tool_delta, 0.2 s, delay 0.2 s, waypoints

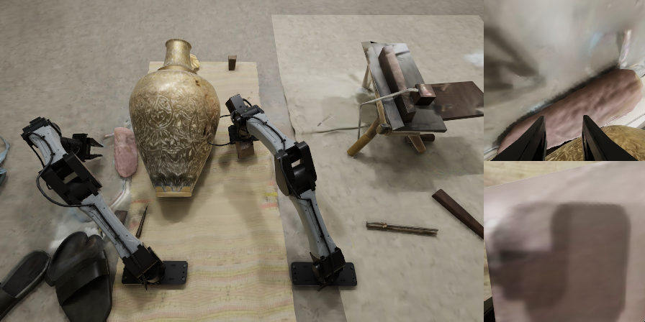R 5 909 641, -4 94 35, 99 -2 15, 69. L -549 896 572, 39 84 38, 4 -42 90, 33. Camera 950, 0 86 51, 100 0 0

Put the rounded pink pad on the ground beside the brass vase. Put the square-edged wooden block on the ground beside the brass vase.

R495489509502497498475 L501501511494491479499
